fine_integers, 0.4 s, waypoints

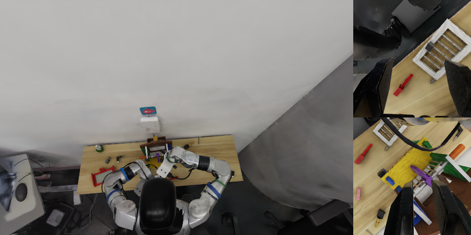R 234 7 267, 2 42 -91, 48 79 38, 17. L 137 74 99, -20 -12 -97, 68 70 -23, 50. Camera 30 -40 1205, 43 -2 -90, -1 -100 2
23351,683,26697,-7486,-28872,-6449,1657,13712,7434,9876,-11269,-27637,2916,5050

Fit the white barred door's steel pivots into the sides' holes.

23365,680,26720,-7499,-28867,-6460,1736,13776,6993,9212,-18982,-25355,-638,5012
